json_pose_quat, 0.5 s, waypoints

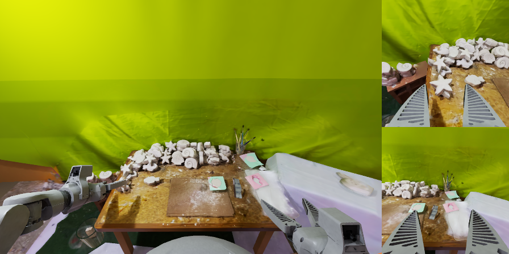R 330 -264 209, 93 0 -38, 1 -100 3, 119. L 504 372 96, 76 -15 -63, -5 -98 17, 85. Base. Camera 34 23 661, 86 0 -50, 0 -100 -1
{"right": {"position": [0.330, -0.264, 0.209], "rotation": [0.009, 0.830, 0.011, 0.558], "gripper": 0.119}, "left": {"position": [0.504, 0.372, 0.096], "rotation": [0.089, 0.902, 0.012, 0.423], "gripper": 0.085}, "base": [0.000, 0.000, 0.000]}

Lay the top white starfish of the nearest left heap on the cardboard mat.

{"left": {"position": [0.514, 0.379, 0.088], "rotation": [0.087, 0.902, 0.011, 0.423], "gripper": 0.088}}
